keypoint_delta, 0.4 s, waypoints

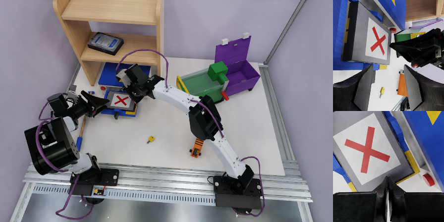R -153 795 559, -55 74 39, 57 -1 82, 0. L -274 758 504, 56 28 78, 41 -91 2, 48. Camera 888, 2 85 52, 100 -2 0

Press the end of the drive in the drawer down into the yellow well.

R499499500500500502500500502 L488535493511472491517485501
